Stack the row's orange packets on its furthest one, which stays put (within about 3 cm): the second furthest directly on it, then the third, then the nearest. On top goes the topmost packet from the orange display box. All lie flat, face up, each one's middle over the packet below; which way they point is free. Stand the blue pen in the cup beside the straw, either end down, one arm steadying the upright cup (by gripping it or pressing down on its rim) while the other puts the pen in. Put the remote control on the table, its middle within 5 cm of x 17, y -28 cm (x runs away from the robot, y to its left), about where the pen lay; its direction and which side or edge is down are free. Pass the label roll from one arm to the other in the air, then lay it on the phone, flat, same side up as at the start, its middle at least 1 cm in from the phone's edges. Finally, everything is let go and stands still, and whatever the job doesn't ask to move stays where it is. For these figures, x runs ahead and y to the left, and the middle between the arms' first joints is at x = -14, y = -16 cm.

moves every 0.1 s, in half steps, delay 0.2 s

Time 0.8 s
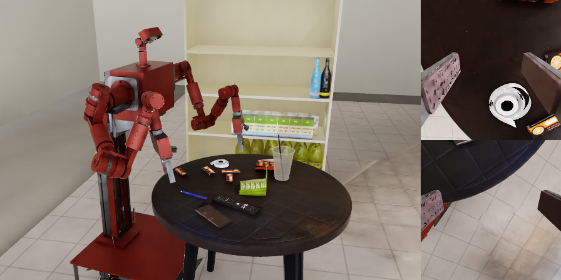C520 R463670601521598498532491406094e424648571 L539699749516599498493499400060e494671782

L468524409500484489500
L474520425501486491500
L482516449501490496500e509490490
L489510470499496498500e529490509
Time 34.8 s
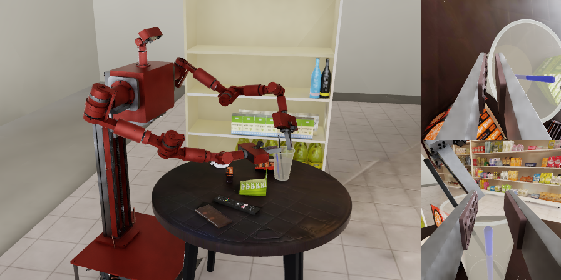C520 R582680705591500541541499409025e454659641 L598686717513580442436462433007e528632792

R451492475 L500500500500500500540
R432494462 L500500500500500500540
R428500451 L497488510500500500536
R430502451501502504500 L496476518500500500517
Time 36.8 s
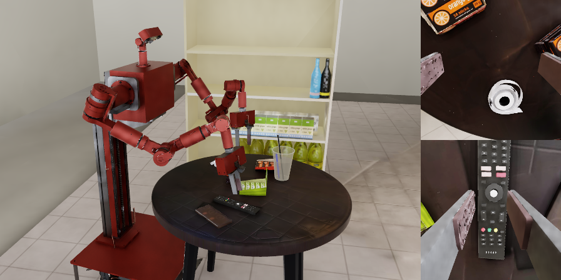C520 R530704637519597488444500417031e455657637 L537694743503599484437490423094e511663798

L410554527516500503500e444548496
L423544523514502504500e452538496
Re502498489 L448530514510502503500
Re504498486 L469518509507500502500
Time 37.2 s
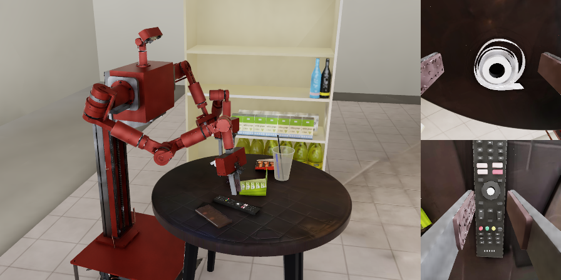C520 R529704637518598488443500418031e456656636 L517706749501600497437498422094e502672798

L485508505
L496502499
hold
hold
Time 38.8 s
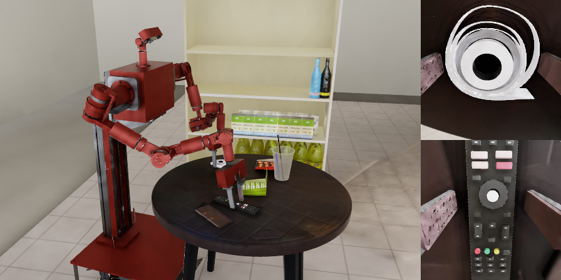C520 R530719637517598487444500417067e453660634 L513720750500600500437500422094e493679802

hold
hold
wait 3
R500500500500500500460 L500500500498500501460
R500500500500500500460 L500500500500500500460
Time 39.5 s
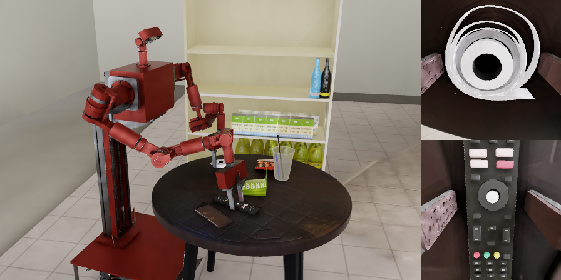C520 R530720637518598488444500417067e453660634 L513720750500600500437500422094e493679802

R499500498500500500460 L500500500500500500460
R500500500500500500460 L500500500500500500460
R500500500500500500460 L500500500500500500460
R500500500500500500460 L500500500500500500460
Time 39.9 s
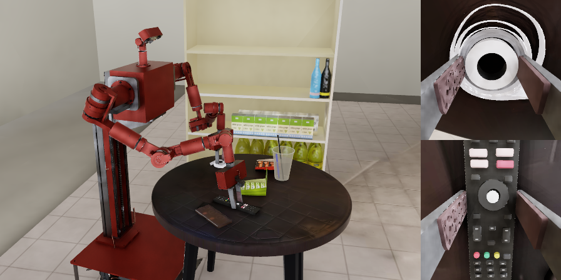C520 R530720637518598488444500417045e453660634 L513720750500600500437500422046e493679802

L500500500500500500460
L500500500500500500460
R500482500 L500484500
R500466500 L500468500
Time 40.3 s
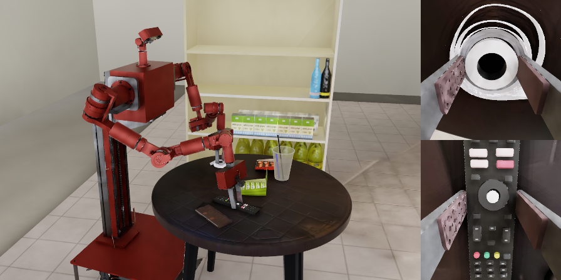C520 R530720637518598488444500417045e453660633 L513720750500600500437500422046e493678801

R469462519 L495438485497500503490
R440458540 L488414472493500505490
R413478560 L472430432481500513490
R395498571 L455454397471498521490
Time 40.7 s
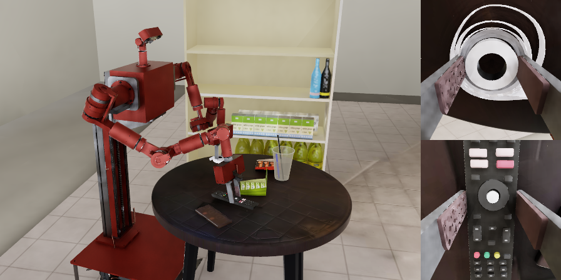C520 R524712641517598488443500418045e450663635 L511708747498600498437497422046e494676795

R390506573e445550513 L449464386470496523490
R392506572e450540509 L448468389470498523490e501486468
R391506570 L455472401473498520490e512486485
R397504568 L466476421480498515490
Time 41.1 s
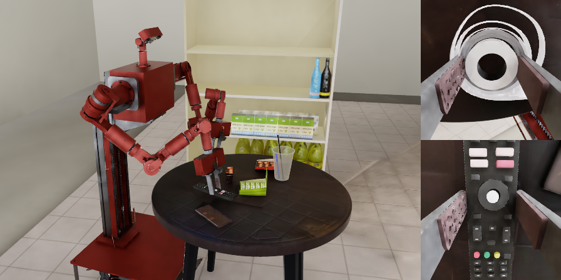C520 R501711656517598487443499418045e439673640 L501699724482595475442469425046e492673784

R431528545 L477484447487498511490
R467550522e467520490 L485490469492500507490e520492508
R486542509e484512478 L493496486e531490523
R496528501
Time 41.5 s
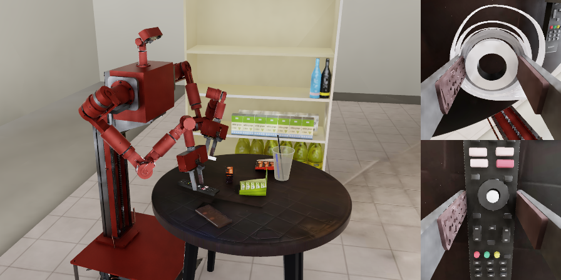C520 R486717667517598488443500418045e430678644 L495695712473590465446456428046e493672781

R500514500
R499504498 Le509498507
Le509498507
hold
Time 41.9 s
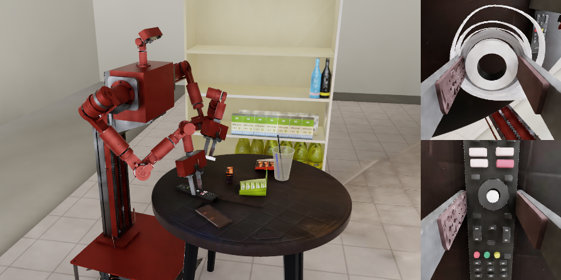C520 R486720667518598488444500417045e428680641 L495695711473590465446456428046e496671783

hold
hold
R500500500500500500540
R500500500500500500540
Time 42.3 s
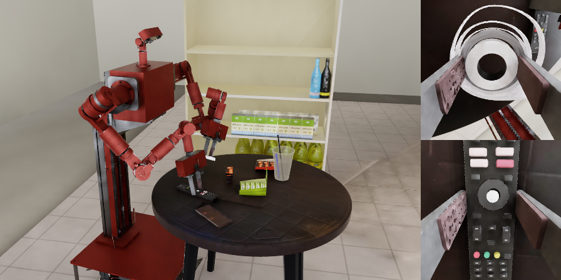C520 R486720667518598488444500417045e428680641 L495695711473590465446456428046e497671784

R500484500500500500540
R500468500500500500521
R502446512500486494500e531484485
R505428528502470487500e536482481
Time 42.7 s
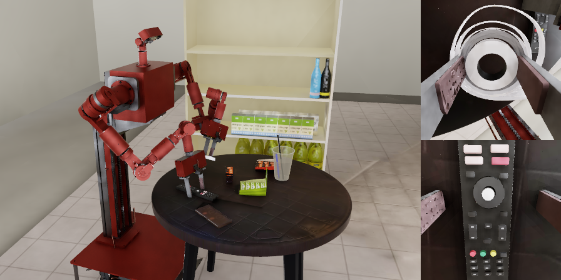C520 R485718666517598487443499418094e429679640 L495695711473590465446456428046e497671784

R508440542505450477500
R509452556506434470500
R509454561504430469500
R509454561504430469500
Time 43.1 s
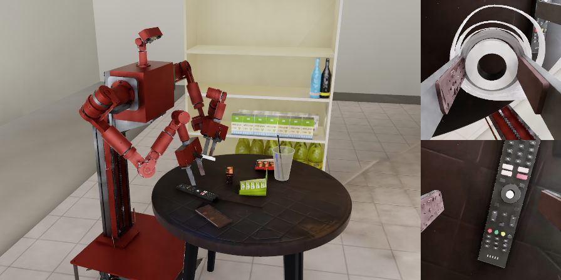C520 R487704676535594500477509403094e433677636 L495695711473590465446456428046e497671784

R507454561506430468500e503496442
R505456562506430468500e503494435
R509456561506430468500
R507454561506432468500
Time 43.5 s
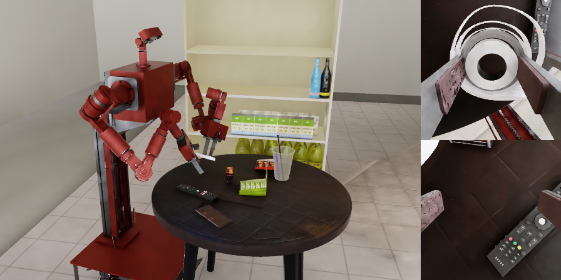C520 R489694690549583527534511406094e432677625 L495695711473590465446456428046e497671784

R505460551505442473500
R504468543503450478500
R502478529503466484500
R502486516503480490500
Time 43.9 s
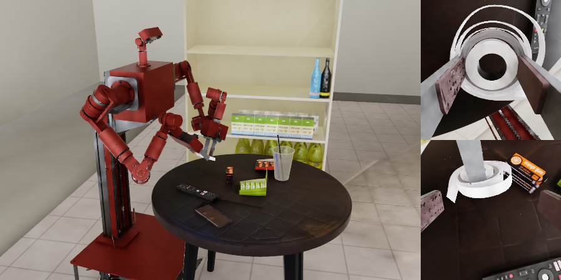C520 R490685702547571553574502433094e433675615 L495695711473590465446456428046e497671784

R501494508501490497500
hold
hold
hold
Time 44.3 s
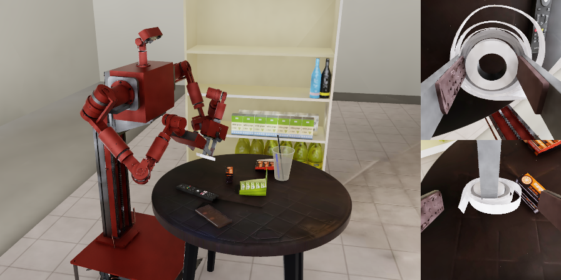C520 R490684704544568558580500440094e434674612 L495695711473590465446456428046e497671784

hold
R505508509
R512518515
R518530528
R523540536
R518534532
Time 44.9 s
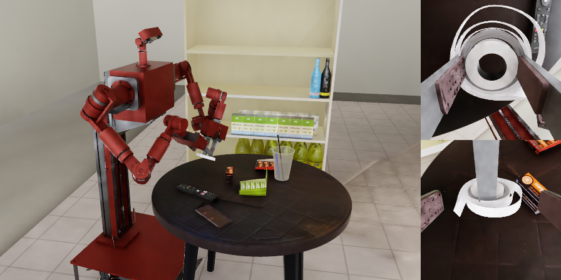C520 R493687707544569558579500439094e434674614 L495695711473590465446456428046e497671784

R513528525
R512520517
R511516513
R505508509
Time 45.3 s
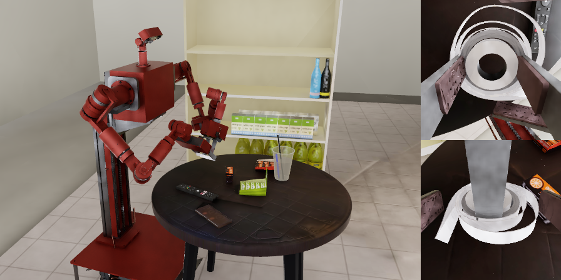C520 R497693712544569558580500439094e433676618 L495695711473590465446456428046e497671784

hold
hold
hold
R500500500500500500460
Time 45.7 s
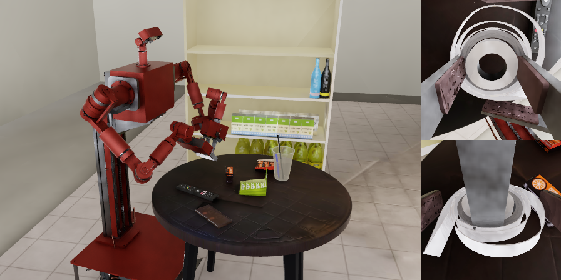C520 R497695713544569558580500439094e433676619 L495695711473590465446456428046e497671784

R500500500500500500460
R500500500500500500460
R500500500500500500460
R500500500500502500460
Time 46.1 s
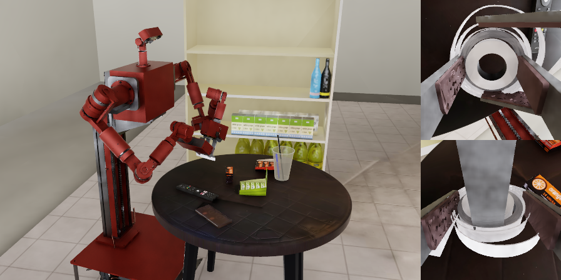C520 R497695713544569558580500440048e433676619 L495695711473590465446456428046e497671784

R500500500499500498460
R500500500499500498460
R500500500500500500460
hold
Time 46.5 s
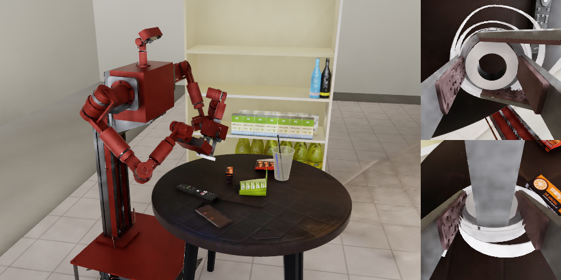C520 R497695713544569558579500439046e433676619 L495695711473590465445456429046e497671784

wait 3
L500498500500500500514
L500498500500500500511
L500500500500500500507
R500498500 Le527490522
